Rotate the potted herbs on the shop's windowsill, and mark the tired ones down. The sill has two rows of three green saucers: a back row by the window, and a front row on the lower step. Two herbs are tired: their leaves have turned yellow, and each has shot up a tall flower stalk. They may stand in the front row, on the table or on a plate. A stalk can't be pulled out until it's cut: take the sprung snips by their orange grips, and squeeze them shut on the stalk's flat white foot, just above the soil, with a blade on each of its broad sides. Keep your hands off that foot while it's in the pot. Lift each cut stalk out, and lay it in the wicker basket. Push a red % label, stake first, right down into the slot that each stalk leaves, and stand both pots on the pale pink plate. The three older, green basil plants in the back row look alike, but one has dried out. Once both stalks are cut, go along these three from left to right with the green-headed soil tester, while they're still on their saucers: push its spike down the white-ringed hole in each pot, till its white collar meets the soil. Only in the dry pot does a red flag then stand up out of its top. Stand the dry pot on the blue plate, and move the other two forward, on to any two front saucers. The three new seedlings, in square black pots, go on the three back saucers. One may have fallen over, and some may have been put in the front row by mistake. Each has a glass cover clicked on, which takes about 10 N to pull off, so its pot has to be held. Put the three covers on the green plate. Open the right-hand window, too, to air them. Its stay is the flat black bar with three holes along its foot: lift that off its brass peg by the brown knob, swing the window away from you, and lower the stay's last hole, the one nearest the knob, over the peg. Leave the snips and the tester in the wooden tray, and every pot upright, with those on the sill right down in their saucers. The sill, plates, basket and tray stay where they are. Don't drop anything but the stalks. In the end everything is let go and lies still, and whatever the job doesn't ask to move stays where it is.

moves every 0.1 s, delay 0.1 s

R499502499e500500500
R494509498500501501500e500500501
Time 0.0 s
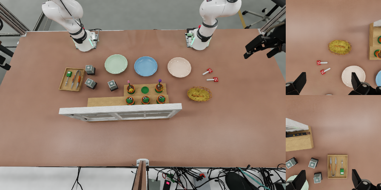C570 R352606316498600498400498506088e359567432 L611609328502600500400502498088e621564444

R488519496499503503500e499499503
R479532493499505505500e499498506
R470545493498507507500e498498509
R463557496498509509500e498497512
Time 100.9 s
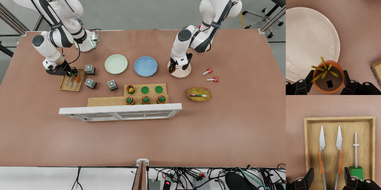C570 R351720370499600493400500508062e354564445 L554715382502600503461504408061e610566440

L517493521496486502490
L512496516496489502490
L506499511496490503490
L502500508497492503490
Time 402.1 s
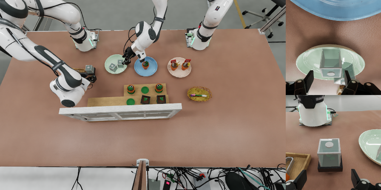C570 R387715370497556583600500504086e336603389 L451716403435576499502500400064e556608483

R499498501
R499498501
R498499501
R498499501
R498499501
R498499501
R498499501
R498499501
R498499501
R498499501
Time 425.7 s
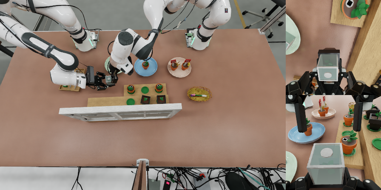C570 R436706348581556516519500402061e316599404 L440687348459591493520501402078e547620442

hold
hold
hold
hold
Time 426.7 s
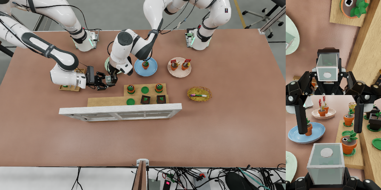C570 R436706348581556516519500402061e316599404 L440688348460591493519501402078e547621442

L492507502
L492506502
L492507502
L491507502
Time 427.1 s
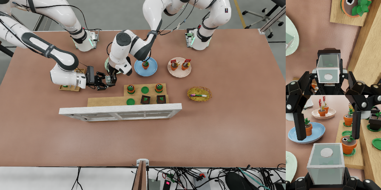C570 R436706348581556516519500402061e316599404 L439690348461592492519500402078e546622441

L492506502500499502500
L491506501
L492507501501499503500
L492506501502499503500
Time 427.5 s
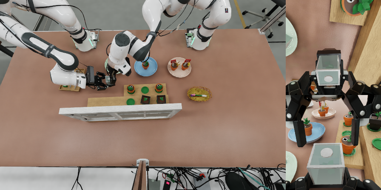C570 R436706348581556516519500402061e316599404 L437692348461592491519499402078e546624441

L492507501502499503500
L491507501502499503500
L491506501502499503500
L490507501502499503500
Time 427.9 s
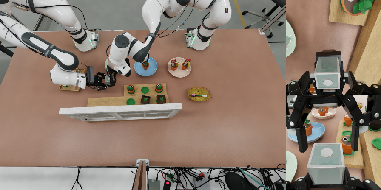C570 R436706348581557516519500402061e316599404 L437694348461592491519498402078e546626440

L490507501502498503500
L490506501502498503500
L490504502502499503500
L491502502502499504500
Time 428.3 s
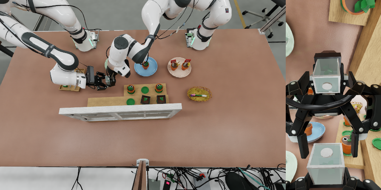C570 R436706348581557516519500402061e316599404 L436697348462592491519498402078e545627439

L492500502502499504500
L493499502502499504500
L494498502502499504500
L494497503502499504500
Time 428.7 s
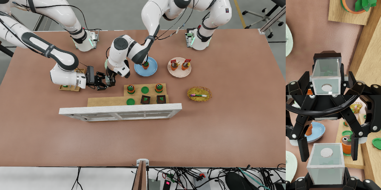C570 R436706348581557516519500402061e316599404 L435698348462592491519498402078e545628438

L494498503502499504500
L495498502502499503500
L498499502
hold
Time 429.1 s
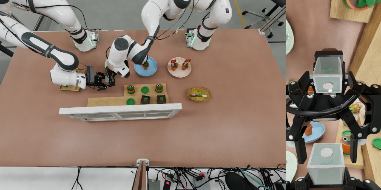C570 R436706348581557516519500402061e316599404 L434698348459591491520499402078e545628438

L500498501
L500498501
L500498501
L500498501
L500498501
L500498501
L500498501
L500498501
hold
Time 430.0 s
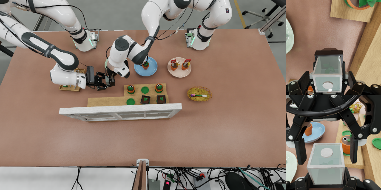C570 R436706348581557516519500402061e316599404 L434697348459591492520500402078e545628438

hold
hold
hold
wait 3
L501501500500500499460
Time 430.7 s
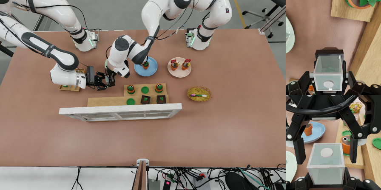C570 R436706348581557516519500402061e316599404 L433697348459591492520500402078e545628438

L501501500500500499460
L501500500500500499460
L501500500500500499471
L501501501500500499485
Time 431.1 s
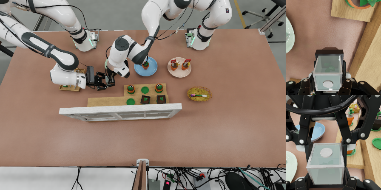C570 R436706348581557516519500402061e316599404 L433697348459591492520500402049e546628438

L501501501500500499485
L501500501500500499485
L501500501
L501501501
L501500501
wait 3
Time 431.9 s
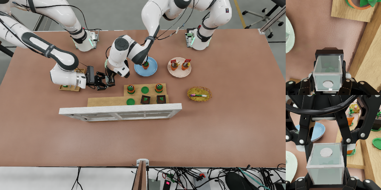C570 R436706348581557516519500402061e316599404 L434697348459591492520500402049e546628438

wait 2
L501495500
L501490500
L501484500
L500480499
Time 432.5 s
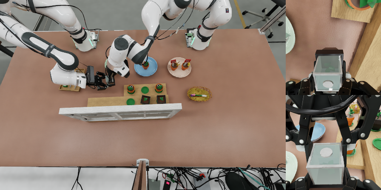C570 R436705348581557516520500402061e316599404 L434697348460591492520500402049e546628438

R498501498 L499473499
R497503498 L498466499
R496505498 L497459499
R495507498 L497452499
